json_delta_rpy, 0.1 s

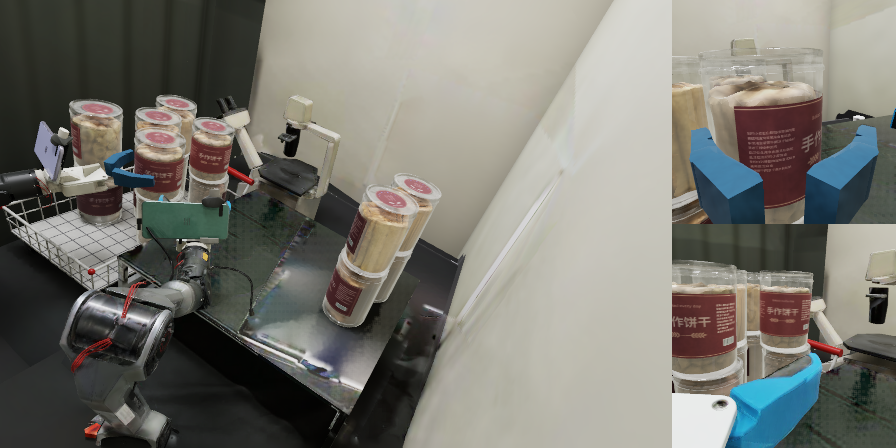R 381 -31 286, 74 67 6, 67 -74 0, 120. L 379 131 307, 90 -41 14, -41 -91 -3, 120. Camera -252 -529 800, 84 21 -51, 39 -87 29

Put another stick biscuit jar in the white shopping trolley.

{"right": {"position": {"x": -0.9, "y": -10.4, "z": 1.8}, "rotation": {"roll": -0.2, "pitch": 0.0, "yaw": -1.6}}, "left": {"position": {"x": -2.7, "y": -0.9, "z": 3.0}, "rotation": {"roll": -0.1, "pitch": -0.3, "yaw": -0.2}}}
